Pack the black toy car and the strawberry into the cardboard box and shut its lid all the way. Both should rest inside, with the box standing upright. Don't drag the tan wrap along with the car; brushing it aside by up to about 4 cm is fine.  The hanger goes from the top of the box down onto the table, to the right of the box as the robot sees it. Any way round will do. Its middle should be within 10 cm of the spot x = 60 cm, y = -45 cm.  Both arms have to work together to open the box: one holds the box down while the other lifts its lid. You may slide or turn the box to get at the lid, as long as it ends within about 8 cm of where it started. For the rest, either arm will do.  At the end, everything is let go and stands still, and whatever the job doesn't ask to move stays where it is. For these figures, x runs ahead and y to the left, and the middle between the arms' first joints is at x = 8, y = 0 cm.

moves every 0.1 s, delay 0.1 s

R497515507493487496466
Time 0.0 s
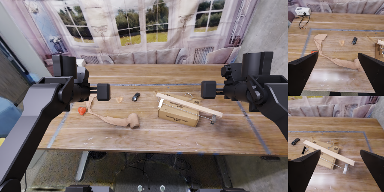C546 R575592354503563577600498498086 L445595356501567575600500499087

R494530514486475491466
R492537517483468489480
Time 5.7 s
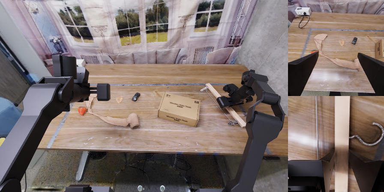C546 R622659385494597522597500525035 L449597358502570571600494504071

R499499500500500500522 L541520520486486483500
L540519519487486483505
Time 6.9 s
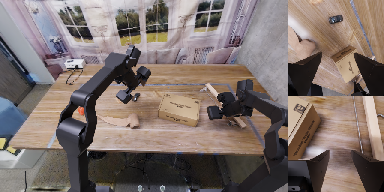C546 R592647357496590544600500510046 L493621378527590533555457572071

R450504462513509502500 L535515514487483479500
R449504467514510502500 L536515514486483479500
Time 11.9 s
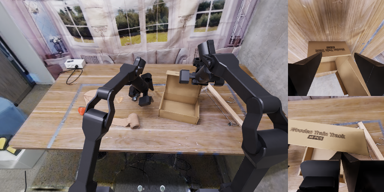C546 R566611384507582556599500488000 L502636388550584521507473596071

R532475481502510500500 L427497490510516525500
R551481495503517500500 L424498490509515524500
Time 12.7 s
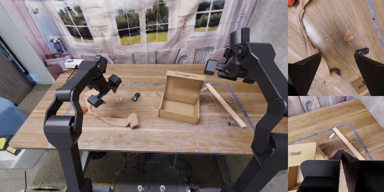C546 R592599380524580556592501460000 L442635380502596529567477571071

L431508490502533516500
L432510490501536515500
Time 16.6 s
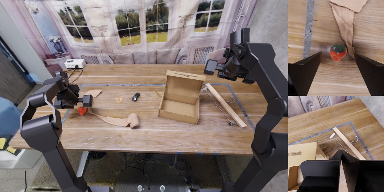C546 R593599380524579556592501460000 L406653378500595531600498508071

L499516505
L499507502
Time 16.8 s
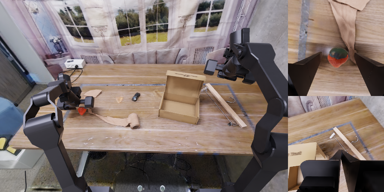C546 R593599380524579556592501460000 L406656380500595531600498507071

L500502501
hold
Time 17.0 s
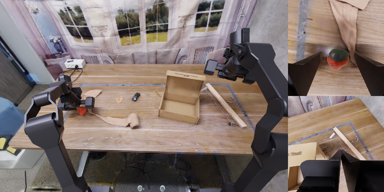C546 R593599380524579556592501460000 L406657380500595531600498508071

hold
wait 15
L500501499500500500460
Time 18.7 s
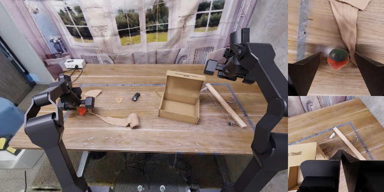C546 R593599380524579556592501460000 L406656380500595531600498508071

L500499500500500500460
L500500499500500500464
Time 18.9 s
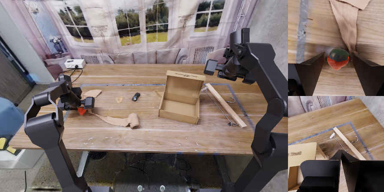C546 R593599380524579556592501460000 L406657380500595531600498508037

L499499500500500501483
L500500500500500500485
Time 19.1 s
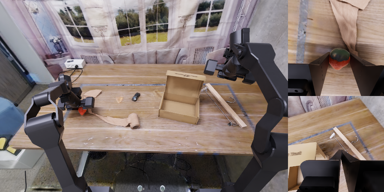C546 R593599380524579556592501460000 L405657380499595531600498508036

L500500500500500500485
L504481498500500500485
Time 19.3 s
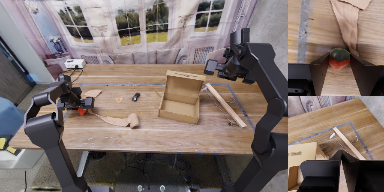C546 R593599380524579556592501460000 L405656380499595531600499508036

L509464496
L529463498502503500490
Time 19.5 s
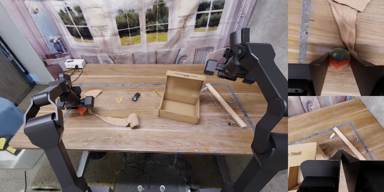C546 R593599380524579556592501460000 L408648379499595531600498507036

L546475498503505499490
L562487501504507498490
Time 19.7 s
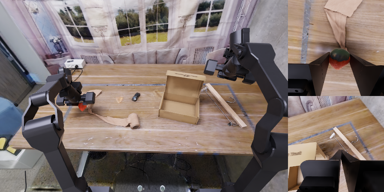C546 R593599380524579556592501460000 L419643379501594533600498503036

L568492502504506498490
L572494502504506498490
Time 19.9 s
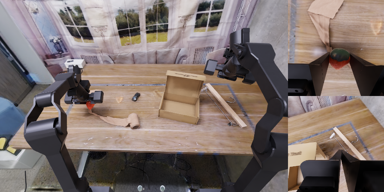C546 R593599380524579556592501460000 L433642380504593536600496498036

L572493502504506498490
L571494501504507498490
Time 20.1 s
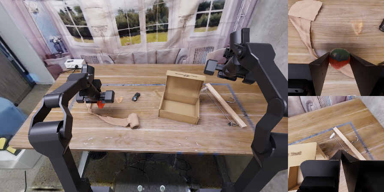C546 R593599380524579556592501460000 L444641380506593537600495495036

L571493501504507498490
L571493501504506498490
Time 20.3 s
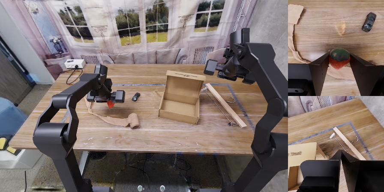C546 R593599380524579556592501460000 L462639380510591540599494489036

L572492502505506498490
L572492502505506498490
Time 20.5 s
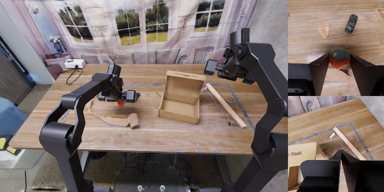C546 R593599380524579556592501460000 L477638381513590543599494484036

L571493501504506498490
L571492501504507498490
